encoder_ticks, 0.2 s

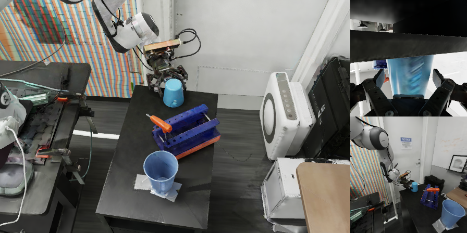R joints 39 65 8 -90 -76 82 -24, 537 180 44, 44 -89 -9, 90 44 -2, 86. Camera 602 -501 821, -5 59 -80, 100 9 0
2493,2786,2134,1018,1184,2981,1778,86

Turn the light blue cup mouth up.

2494,2803,2132,1041,1191,2975,1786,45
